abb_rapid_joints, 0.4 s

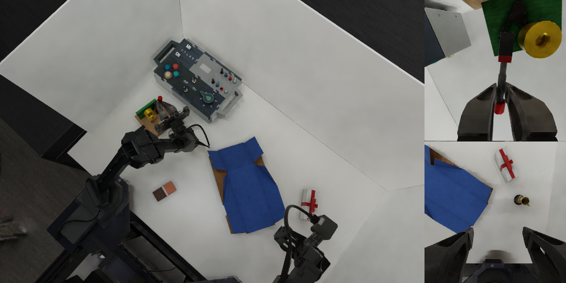R joints 1 -22 18 -2 78 2, 298 -290 346, 26 0 -97, 2 -100 1, 67. L joints -21 39 25 82 90 41, 391 370 140, 22 97 -6, -93 23 27, 8. Camera 205 -39 1269, 17 13 -98, 64 -77 1
T_ROB_R: MoveAbsJ [1.4,-22.1,18.3,-2.0,78.1,1.6], vmax, fine, tool0;
T_ROB_R: g_MoveTo 67.2;
T_ROB_L: MoveAbsJ [-20.5,39.0,24.5,81.7,90.2,40.5], vmax, fine, tool0;
T_ROB_L: g_MoveTo 8.4;

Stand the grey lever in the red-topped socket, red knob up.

T_ROB_L: MoveAbsJ [-20.4,39.7,23.7,81.5,89.8,43.8], vmax, fine, tool0;
T_ROB_L: g_MoveTo 23.5;
